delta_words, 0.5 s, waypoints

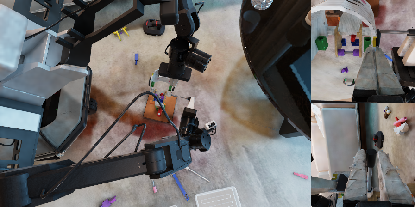R 142 790 289, 24 16 96, -1 99 -16, 13. L 66 720 332, -5 98 -17, 97 1 -24, 4. Camera 987, 0 94 33, 100 0 0

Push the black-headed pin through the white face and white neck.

R left 4 down 2 away 3 tipaway 0 close 4 L right 2 up 1 away 3 ccw 1 close 4
